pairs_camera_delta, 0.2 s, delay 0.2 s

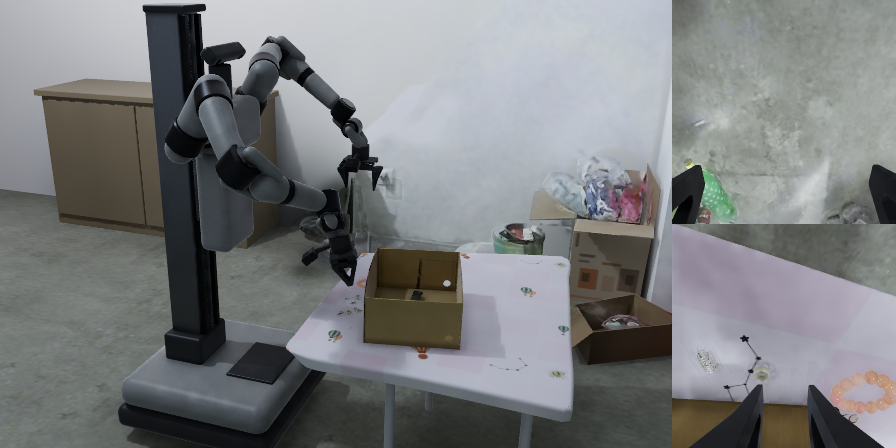R 37 150 1881, 23 91 34, 4 -35 93, 24. L 78 -124 2262, 0 94 34, -95 -11 30, 89. Camera 830, 0 -94 -34

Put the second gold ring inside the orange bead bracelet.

R: position x=-4 y=+24 z=-51 rotation rx=-0.5 ry=-4.2 rz=+0.5 grip=+1 | L: position x=+0 y=+0 z=+0 grip=-1
